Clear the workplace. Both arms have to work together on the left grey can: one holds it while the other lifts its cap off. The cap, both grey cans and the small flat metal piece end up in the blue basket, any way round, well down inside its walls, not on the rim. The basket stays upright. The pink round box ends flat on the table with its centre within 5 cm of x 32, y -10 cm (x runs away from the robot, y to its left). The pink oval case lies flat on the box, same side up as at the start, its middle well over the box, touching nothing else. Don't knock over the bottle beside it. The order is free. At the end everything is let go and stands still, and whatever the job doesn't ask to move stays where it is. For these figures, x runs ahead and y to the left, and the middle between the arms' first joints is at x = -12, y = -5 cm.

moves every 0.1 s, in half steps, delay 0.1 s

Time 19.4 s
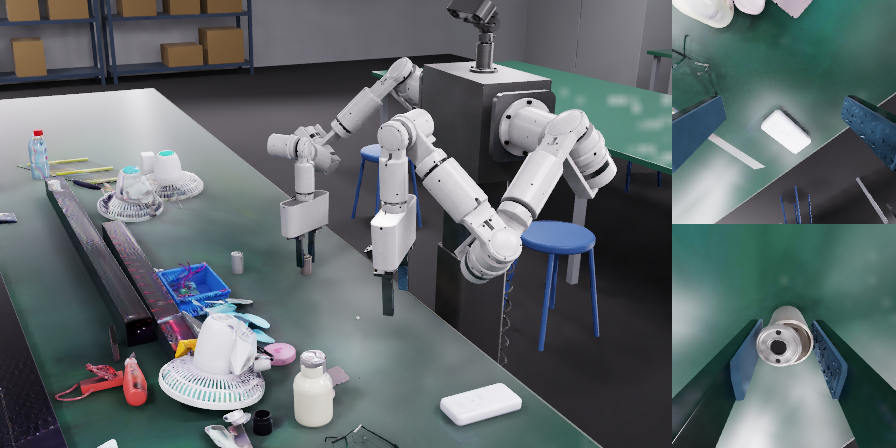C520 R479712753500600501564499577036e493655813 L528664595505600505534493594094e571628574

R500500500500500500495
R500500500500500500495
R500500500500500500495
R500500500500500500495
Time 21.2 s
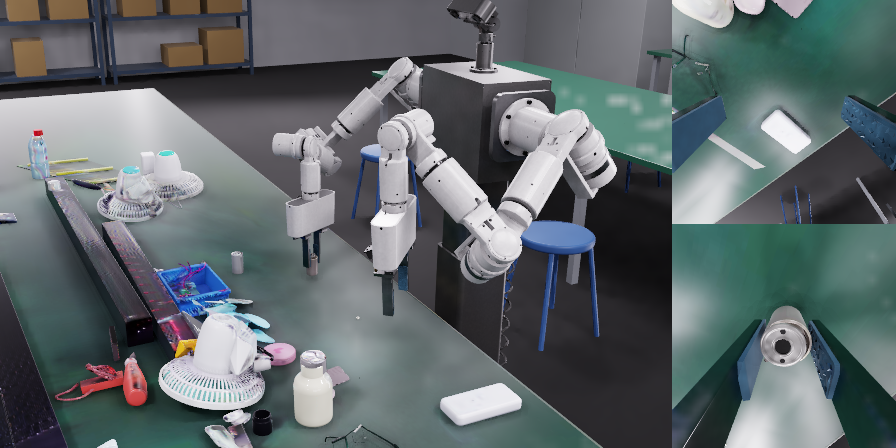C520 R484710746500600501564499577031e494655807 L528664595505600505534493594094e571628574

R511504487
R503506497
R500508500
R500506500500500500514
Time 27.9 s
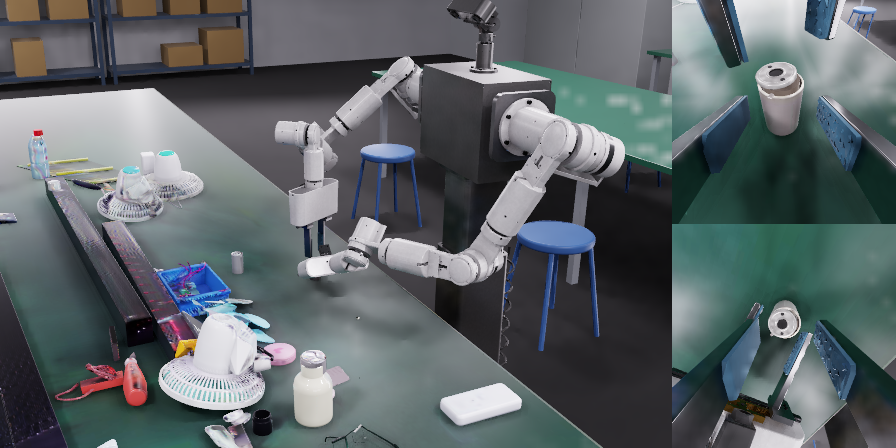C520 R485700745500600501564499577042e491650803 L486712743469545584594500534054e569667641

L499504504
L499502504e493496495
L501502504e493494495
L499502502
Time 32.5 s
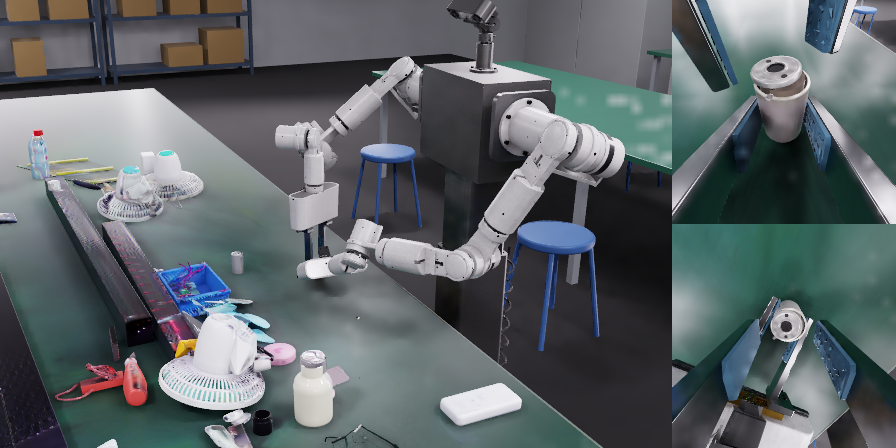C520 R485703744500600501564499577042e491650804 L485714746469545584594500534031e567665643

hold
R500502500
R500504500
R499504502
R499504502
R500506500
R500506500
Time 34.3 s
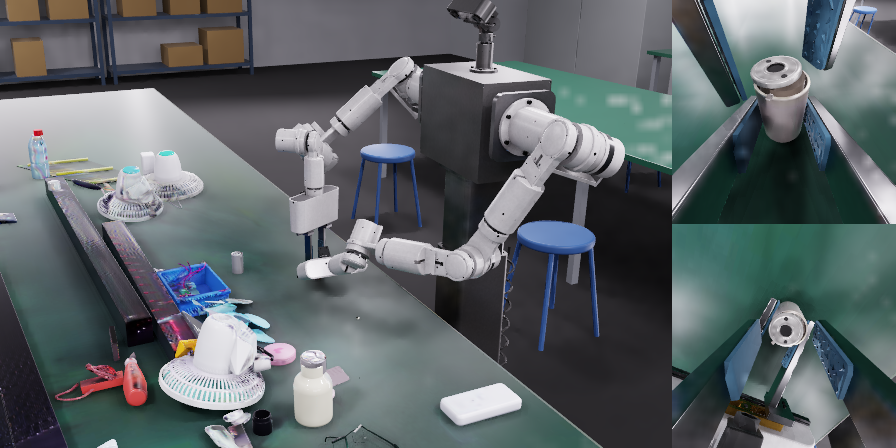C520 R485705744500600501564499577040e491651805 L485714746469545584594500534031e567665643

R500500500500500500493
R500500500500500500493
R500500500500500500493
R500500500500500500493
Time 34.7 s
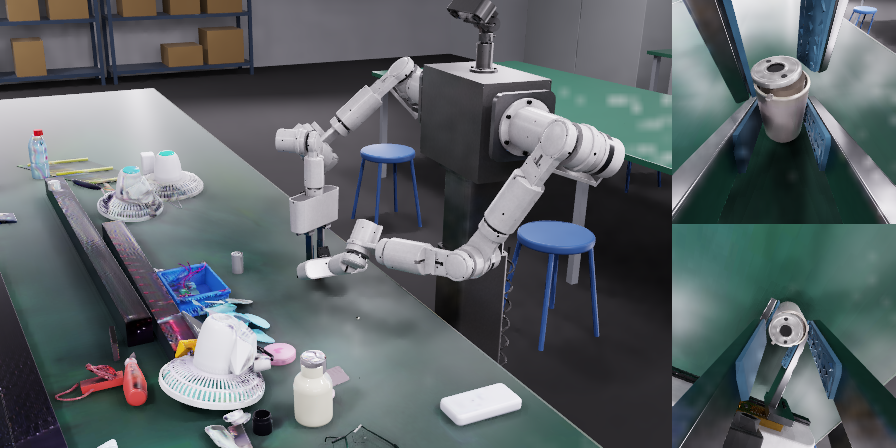C520 R485705744500600501564499577031e491651805 L485714746469545584594500534031e567665643

R500500500500500500493
R500500500500500500493
R500500500500500500493
R500500500500500500495
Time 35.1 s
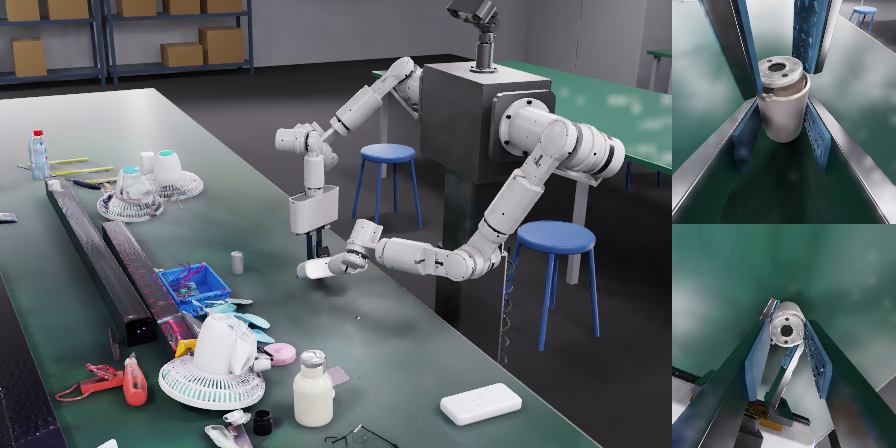C520 R485705744500600501564499577026e491651805 L485714746469545584594500534031e567665643

R500500500500500500495
R500500500500500500507
hold
hold
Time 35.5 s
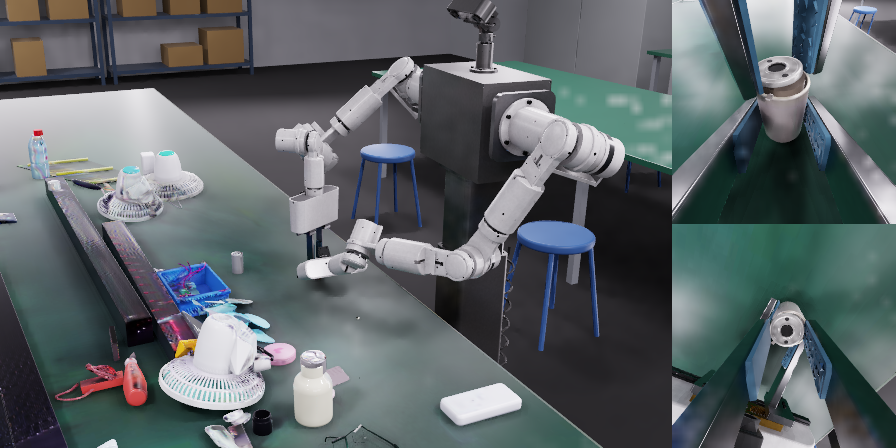C520 R485705744500600501564499577026e491651805 L485714746469545584594500534031e567665643

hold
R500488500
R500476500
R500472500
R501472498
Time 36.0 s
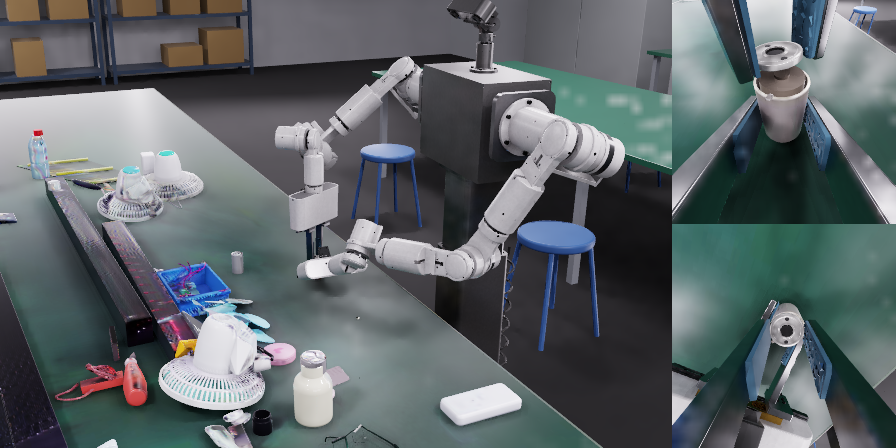C520 R485703745500600501564499577026e491650804 L485714746469545584594500534031e567665643

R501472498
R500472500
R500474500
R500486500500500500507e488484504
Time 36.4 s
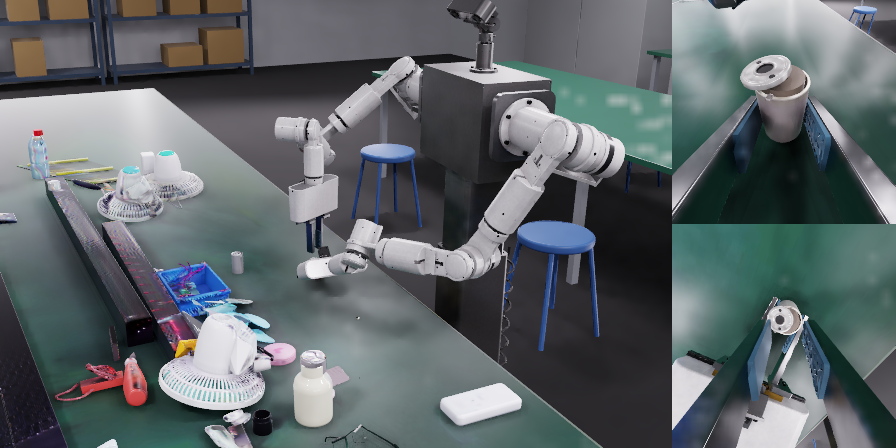C520 R485697744500600501564499577024e489647803 L485714746469545584594500534031e567665643

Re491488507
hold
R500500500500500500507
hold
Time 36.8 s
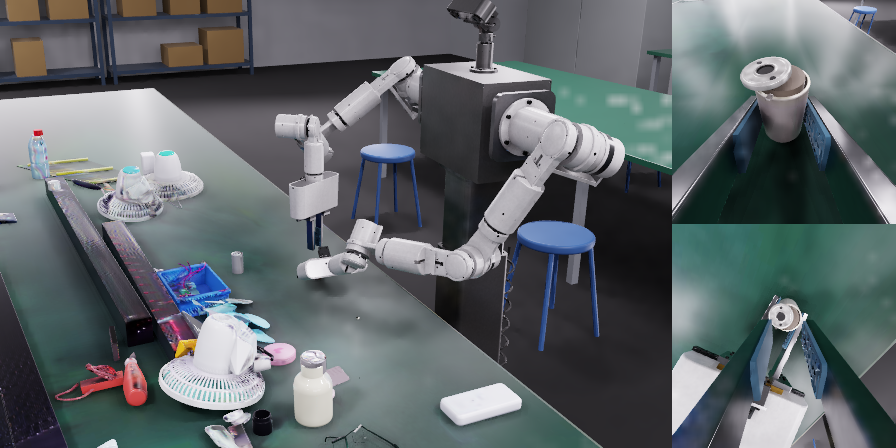C520 R485696744500600501564499577022e488646803 L485714746469545584594500534031e567665643

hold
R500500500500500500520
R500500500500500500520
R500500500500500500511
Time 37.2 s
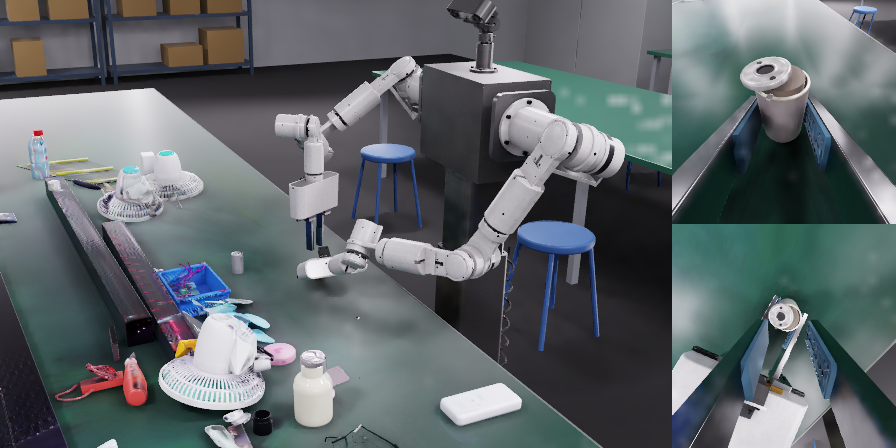C520 R485696744500600501564499577034e488646803 L485714746469545584594500534031e567665643

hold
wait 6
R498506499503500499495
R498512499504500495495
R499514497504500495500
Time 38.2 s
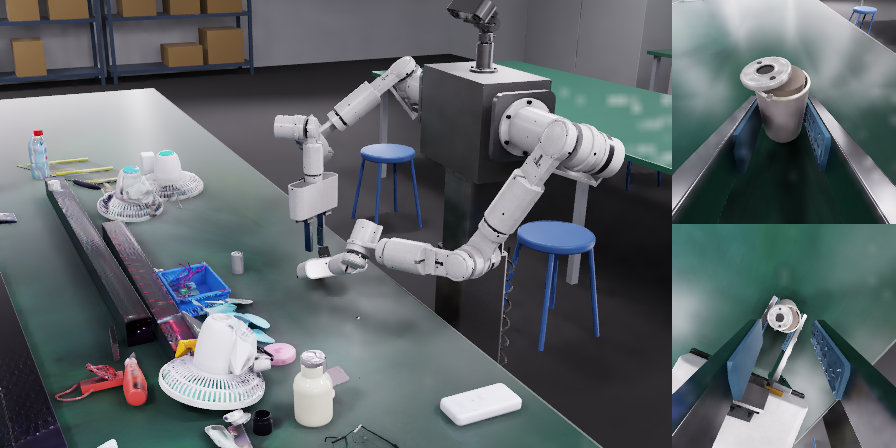C520 R485697744501600502564497577038e488645803 L485714746469545584594500534031e567665643

R499512497505500498500
R499512497505500498500
R498510499
R498508499503500497500e494490500
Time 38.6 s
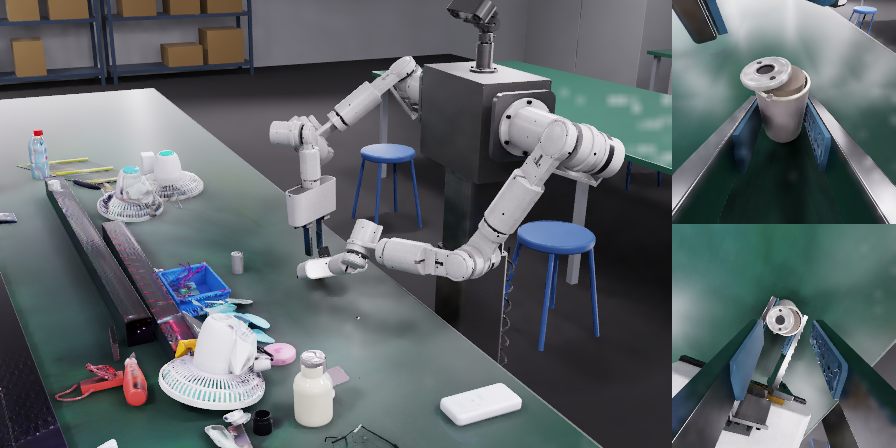C520 R485699744504600505564493576037e488645801 L485714746469545584594500534031e567665643

R498508499e492488497
R498506499503500497500
R499506497
R499506497
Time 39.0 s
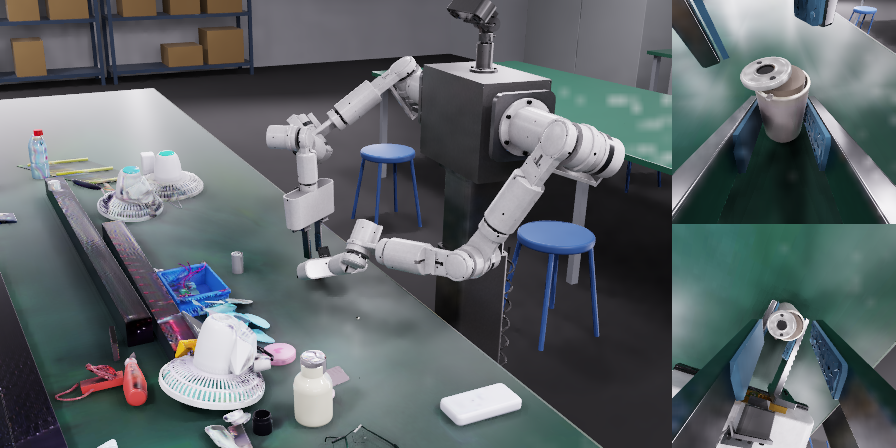C520 R484701744506600508564491576037e487644800 L485714746469545584594500534031e567665643

R500506500501500498500
R500506500
R500504500503500499500
R498504499
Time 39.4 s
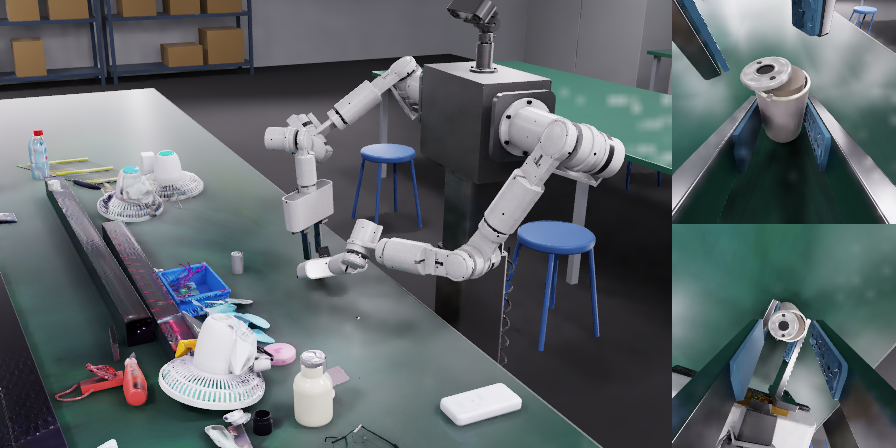C520 R484702744507599509564489576037e487644800 L485714746469545584594500534031e567665643

R499504497503500499500
R500504500
R501504498501500498500
R500506500501500496500
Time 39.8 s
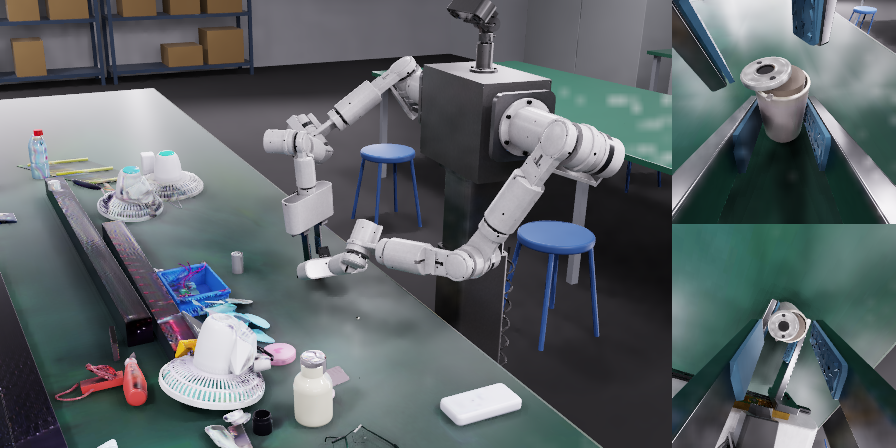C520 R484703744508599510564487576037e488644799 L485714746469545584594500534031e567665643

R498506499
R498504499
R501504498503498499500
hold
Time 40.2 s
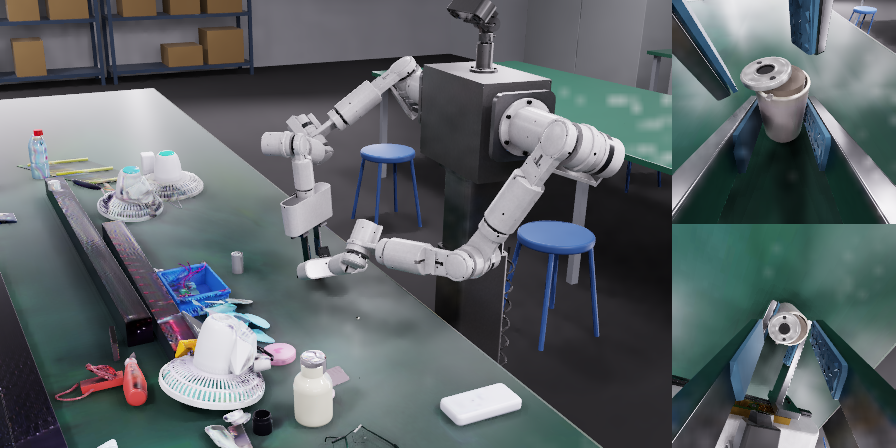C520 R484704744509599511564486576037e488644798 L485714746469545584594500534031e567665643

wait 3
R499502502
R499504502
R498504499
R500504500
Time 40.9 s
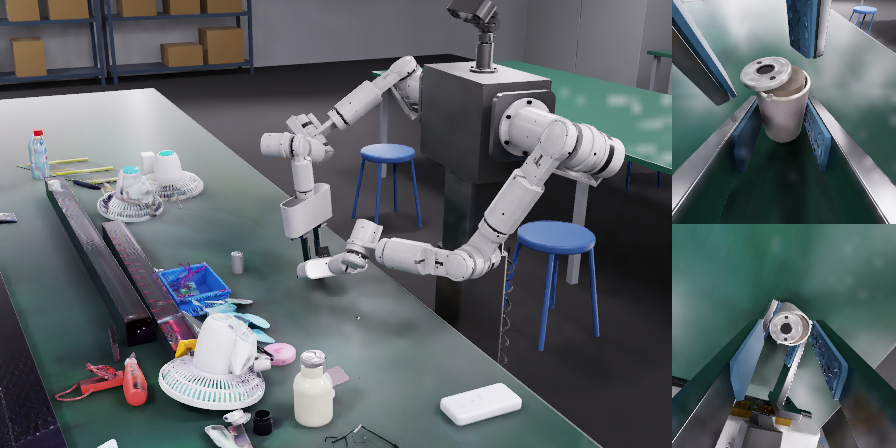C520 R484704743509599511563485576037e488643798 L485714746469545584594500534031e567665643

R499504502
R499506502
R499506502
hold
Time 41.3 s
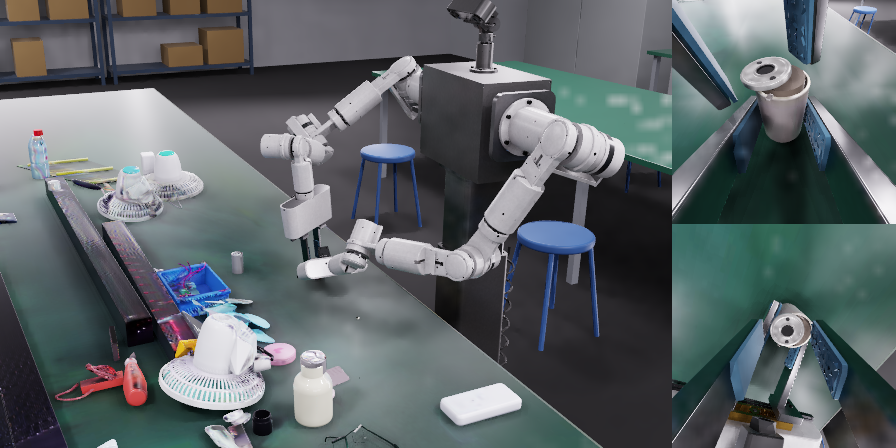C520 R484705743509599511563485576037e488644798 L485714746469545584594500534031e567665643

hold
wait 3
R500504500
hold
hold
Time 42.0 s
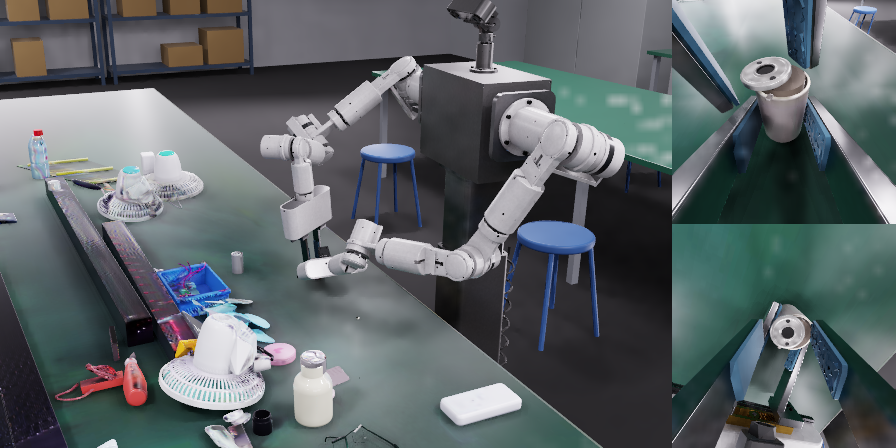C520 R484706743509599511563485576037e488644798 L485714746469545584594500534031e567665643

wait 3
R500500500500500500495
R500500500500500500495
R500500500500500500493
R500500500500500500493
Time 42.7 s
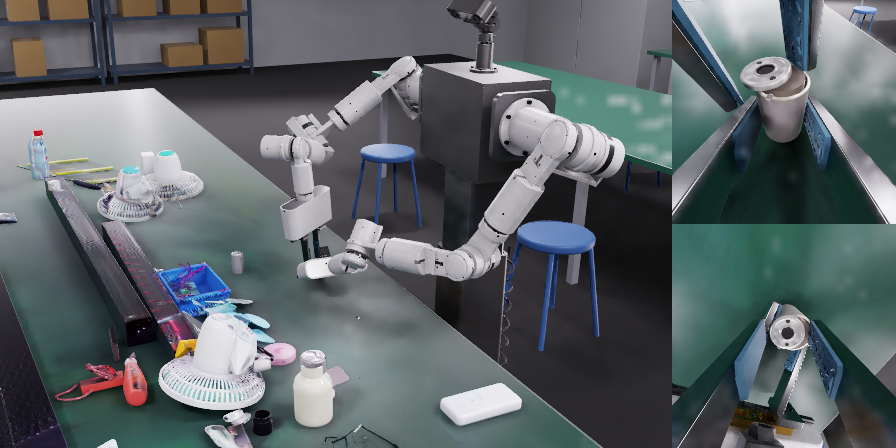C520 R484706743509599512563485576031e488644798 L485714746469545584594500534031e567665643

R500500500500500500493
R500500500500502500493
R500500500500500500493
R500500500500500500493
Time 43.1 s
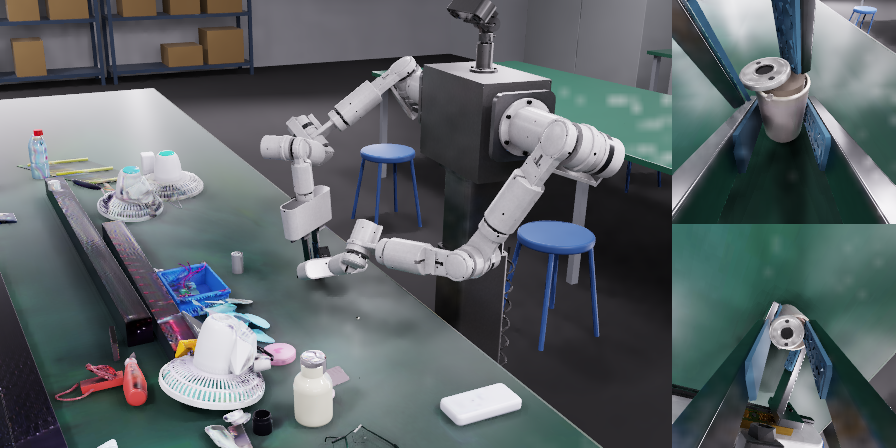C520 R484706743509599511563485576026e488644798 L485714746469545584594500534031e567665643

R500500500500500500495
R500500500500500500495
R500500500500500500507
hold
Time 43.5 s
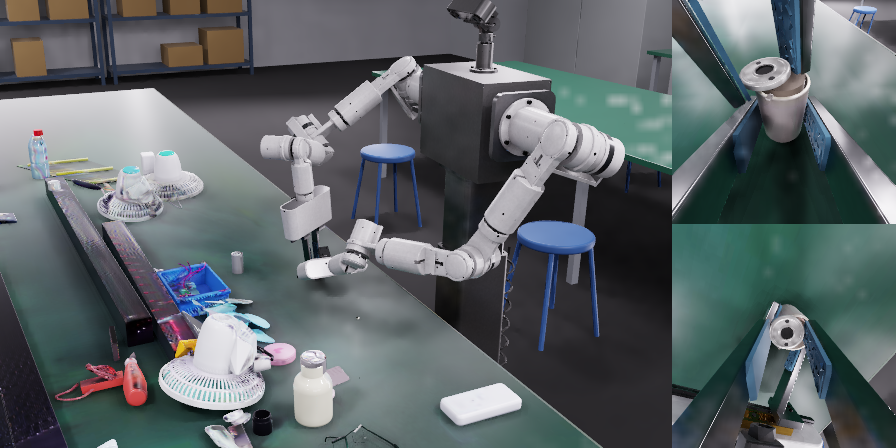C520 R484706743509599511563485576025e488644798 L485714746469545584594500534031e567665643

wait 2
R500496500
R500492500
R500494500
hold
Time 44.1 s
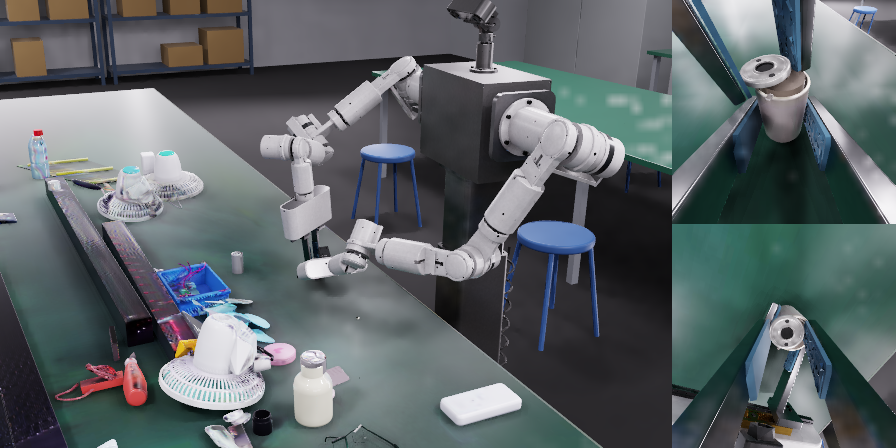C520 R484705744509599512563485576025e488644798 L485714746469545584594500534031e567665643

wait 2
R500488500
R500476500
R500476500
R500476500
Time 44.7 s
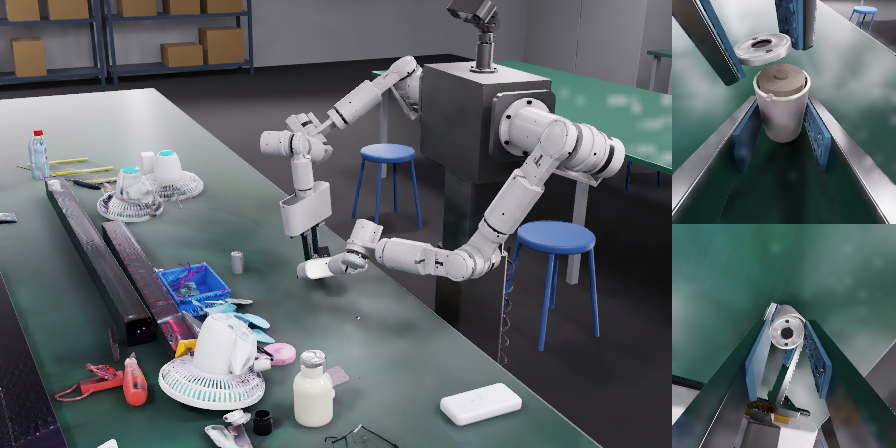C520 R484703744509599512563485576025e487642797 L485714746469545584594500534031e567665643

R500472500
R498470499
R500472500
R500484500
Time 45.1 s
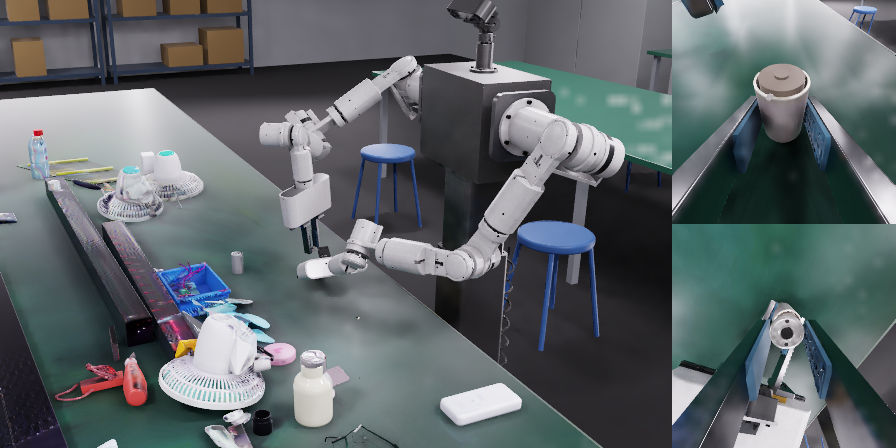C520 R484697744509599512563485576025e486640797 L485714746469545584594500534031e567665643

R500496500
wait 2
R499500497e500500500
R491504488496494501500e500498500
R480506480492488504500e498496499
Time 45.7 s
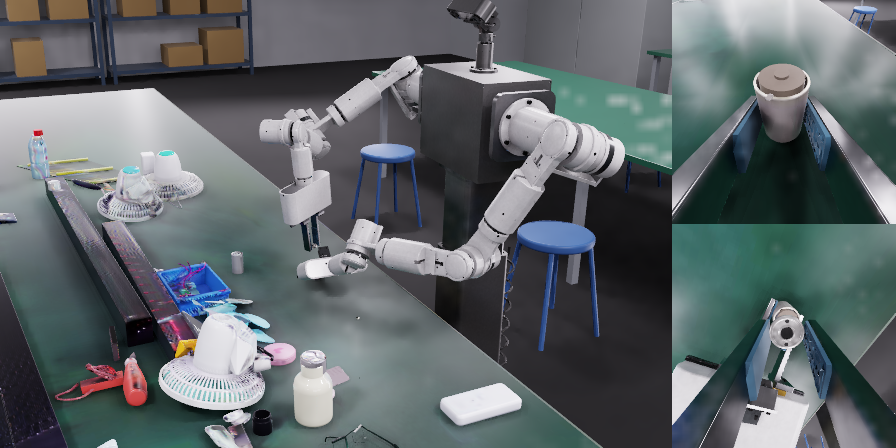C520 R483696743509599511562486577025e486639796 L485714746469545584594500534031e567665643

R470508470492484505500e497492497
R461512462489480507500e496490494
R452514457486474508500e496490494
R442514453488470510500e496488494
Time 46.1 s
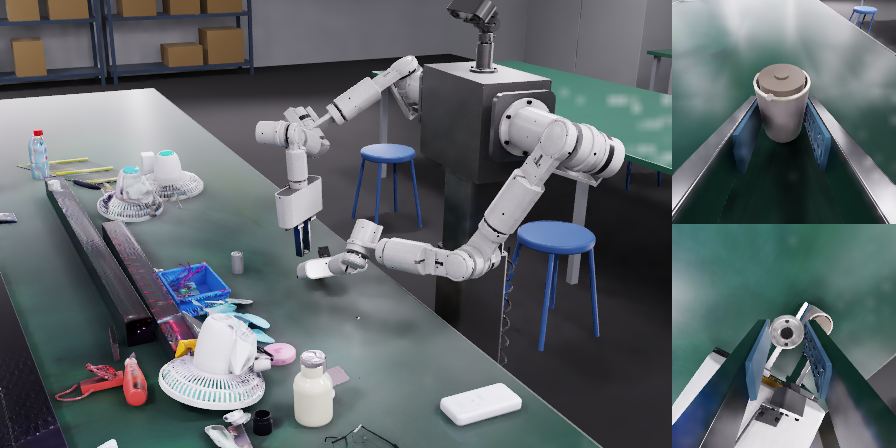C520 R475698735504600503549495587025e485637795 L485714746469545584594500534031e567665643

R434512453487468512500e495484492
R426510452488464517500e494484494
R420510452489462519500e495484492
R415506454490462522500e495482492
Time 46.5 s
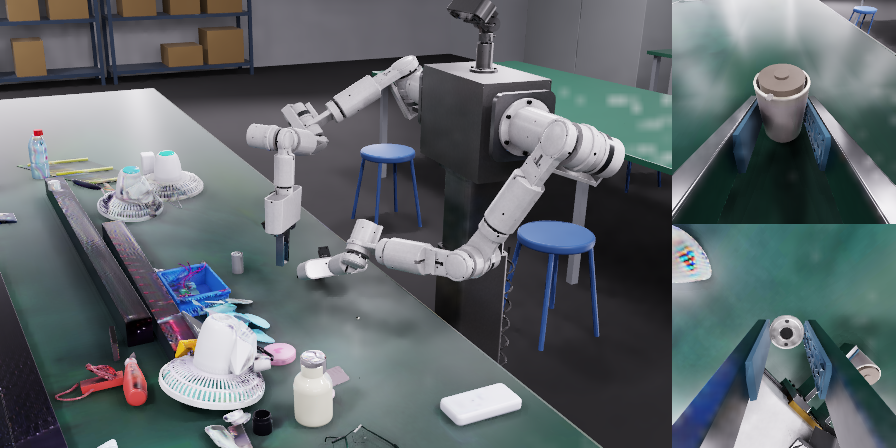C520 R462701726494600495527506596025e484635794 L485714746469545584594500534031e567665643

R411504459491460524500e494482494
R409500463495460526500e495482492
R410496467499462527500e495482490
R412494472500462528500e496482492
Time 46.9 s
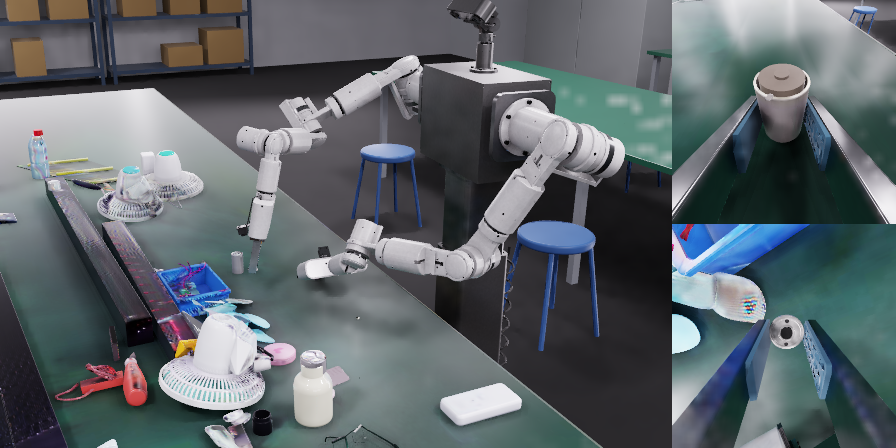C520 R443701718480597486495513599025e483631793 L485714746469545584594500534031e567665643

R415492477502464529500e496484494
R421488482503468527500e496486494
R431488485504472523500e498488495
R440488491505476521500e498488495
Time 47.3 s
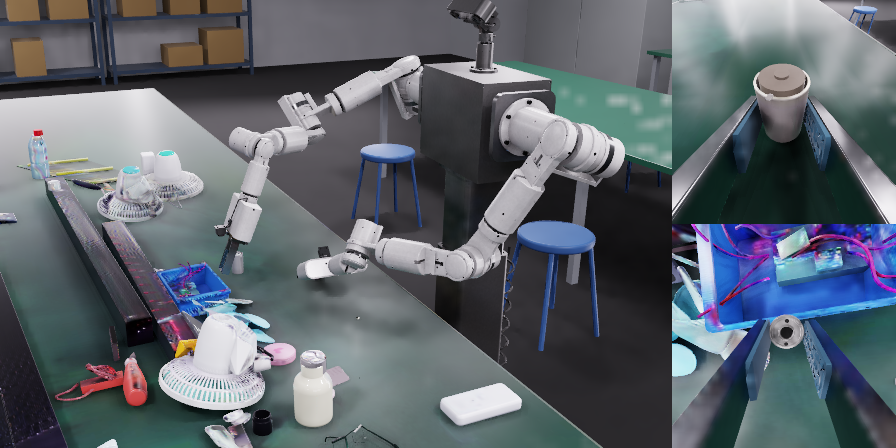C520 R426700713465592480467508594025e482628791 L485714746469545584594500534031e567665643

R451488493505480517500e497490497
R465490496504486512500e499494497
R482494498502492507500e500496500
R492498497e499498502
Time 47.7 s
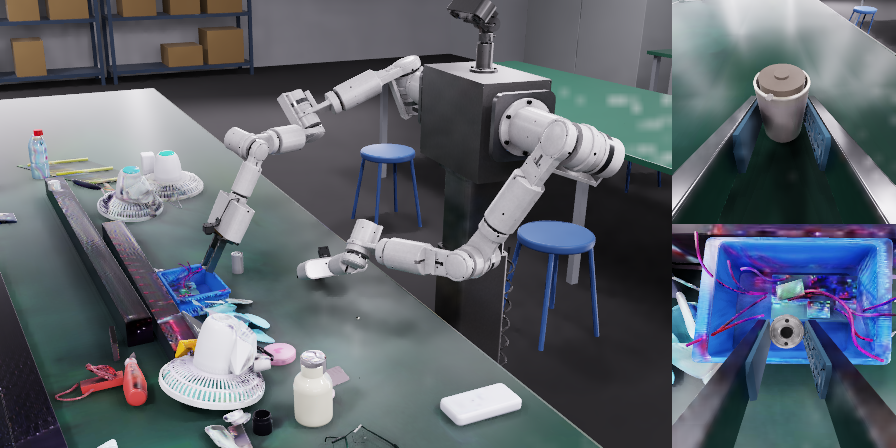C520 R417698712458588478454500589025e482626790 L485714746469545584594500534031e567665643

hold
hold
hold
hold
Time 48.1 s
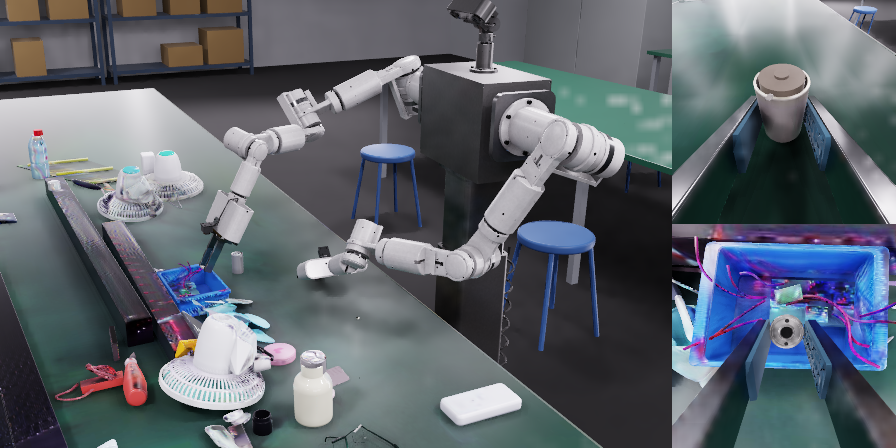C520 R416698712458588478453500588025e482626790 L485714746469545584594500534031e567665643

R498512499 L500500500500500500518
R499524497 L500500500500500500518
R499528497 L500500500500500500511
R497528497
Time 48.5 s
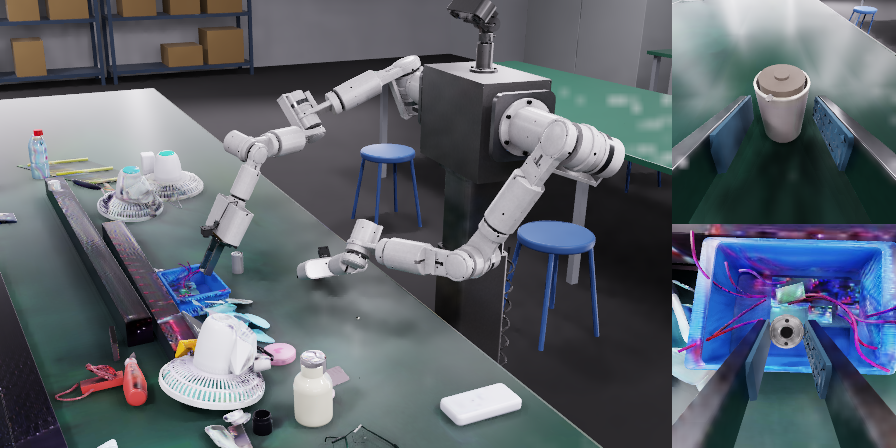C520 R416700711458588478453500588025e483627789 L485714746469545584594500534048e567665643

R497524497500498500500
R499524497
R501526498
R503528499499498502500
